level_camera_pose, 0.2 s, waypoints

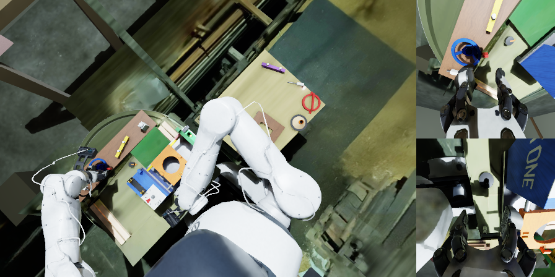R -99 978 -172, -19 96 -19, -68 1 73, 77. L -486 965 -55, 2 99 14, 100 -1 -9, 44. Camera 1132, 0 99 10, 100 0 0
R475745207481596481432501573077 L379741236502599514600499491044

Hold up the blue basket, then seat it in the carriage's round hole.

R474748205479595478433502574078 L379741236502599514600499491042
